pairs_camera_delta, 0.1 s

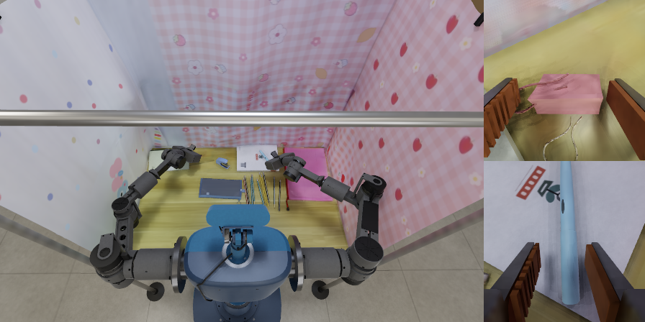R 163 1 1373, -32 0 95, 88 -38 29, 27. L -268 -41 1433, 28 -4 96, 88 41 -24, 54. Camera 1196, 2 -56 -83

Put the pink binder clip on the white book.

R: position x=+8 y=+21 z=-36 rotation rx=-6.9 ry=+4.8 rz=+4.5 grip=-5 | L: position x=+1 y=+4 z=+6 rotation rx=-0.1 ry=+0.1 rz=-0.7 grip=-27
